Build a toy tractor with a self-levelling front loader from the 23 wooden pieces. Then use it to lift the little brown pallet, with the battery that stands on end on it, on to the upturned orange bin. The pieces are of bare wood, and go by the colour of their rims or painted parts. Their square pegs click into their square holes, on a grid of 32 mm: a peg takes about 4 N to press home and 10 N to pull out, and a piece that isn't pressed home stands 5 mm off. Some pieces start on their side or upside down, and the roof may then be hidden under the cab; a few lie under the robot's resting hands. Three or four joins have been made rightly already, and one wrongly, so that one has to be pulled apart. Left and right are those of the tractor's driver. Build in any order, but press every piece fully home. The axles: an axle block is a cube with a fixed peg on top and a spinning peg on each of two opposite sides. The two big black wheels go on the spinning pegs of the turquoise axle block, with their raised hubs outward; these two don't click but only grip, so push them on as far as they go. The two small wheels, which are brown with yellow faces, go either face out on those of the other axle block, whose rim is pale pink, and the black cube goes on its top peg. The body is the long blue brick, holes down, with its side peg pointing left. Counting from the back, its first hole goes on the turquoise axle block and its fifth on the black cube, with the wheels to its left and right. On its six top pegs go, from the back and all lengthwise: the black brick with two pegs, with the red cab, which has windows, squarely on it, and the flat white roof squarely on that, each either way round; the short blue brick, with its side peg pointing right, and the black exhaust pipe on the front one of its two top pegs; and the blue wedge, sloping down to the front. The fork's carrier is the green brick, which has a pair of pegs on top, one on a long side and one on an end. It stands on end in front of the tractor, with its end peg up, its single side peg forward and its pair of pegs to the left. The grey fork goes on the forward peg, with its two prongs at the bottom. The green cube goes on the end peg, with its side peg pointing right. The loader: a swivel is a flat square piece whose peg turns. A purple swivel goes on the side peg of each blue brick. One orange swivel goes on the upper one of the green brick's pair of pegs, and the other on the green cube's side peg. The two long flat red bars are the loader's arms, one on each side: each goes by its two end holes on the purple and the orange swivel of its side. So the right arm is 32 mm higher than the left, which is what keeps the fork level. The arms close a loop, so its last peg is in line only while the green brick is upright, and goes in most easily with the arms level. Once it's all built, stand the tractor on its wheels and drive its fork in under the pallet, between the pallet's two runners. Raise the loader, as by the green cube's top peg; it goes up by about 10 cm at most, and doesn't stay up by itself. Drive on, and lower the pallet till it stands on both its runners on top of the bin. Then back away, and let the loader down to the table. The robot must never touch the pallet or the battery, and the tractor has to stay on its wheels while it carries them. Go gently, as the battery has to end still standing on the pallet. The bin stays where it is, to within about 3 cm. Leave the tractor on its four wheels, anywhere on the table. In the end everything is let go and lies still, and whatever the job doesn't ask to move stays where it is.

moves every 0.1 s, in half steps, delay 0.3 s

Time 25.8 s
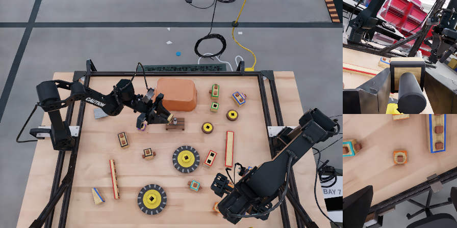C566 R545715268489599488585503447078 L496710341589498454459451423031

R486596503485496511500
R487598498488494511500
R485586494490496510500
R490562490494498506500
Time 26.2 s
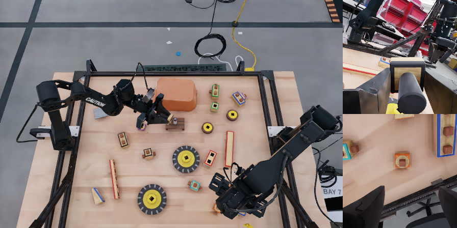C566 R544726269486598483585503448054 L496710341589498454459451423031

R494546490
R497522495
R500508500
hold
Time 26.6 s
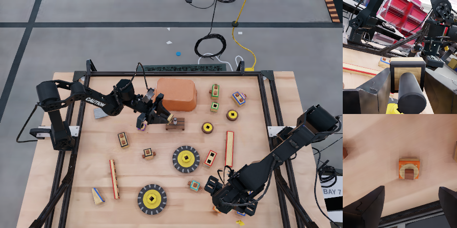C566 R541741268481595477586505450054 L496710341589498454459451423031

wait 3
R496520493
R493540488499500503500
R491556484
R491564484
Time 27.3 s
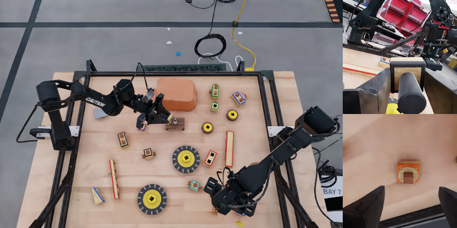C566 R541744267481596477586505450054 L496710341589498454459451423031

R493554488
R493538492
R496518498
R500506500
